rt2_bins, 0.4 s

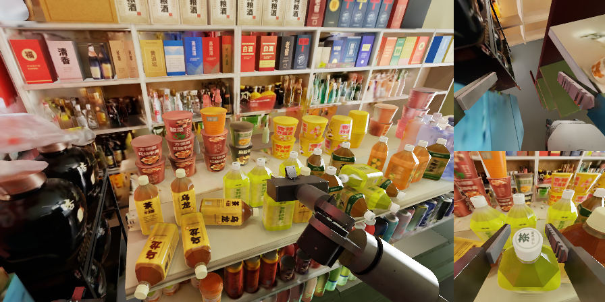R 650 -199 203, 94 10 -34, 11 -99 0, 44. L 504 437 -160, 73 2 -68, 1 -100 -2, 78. Base. Camera 68 0 604, 89 -4 -46, -4 -100 0

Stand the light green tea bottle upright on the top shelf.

0 110 125 132 129 128 128 78 128 128 128 128 128 128 1 128 128 128
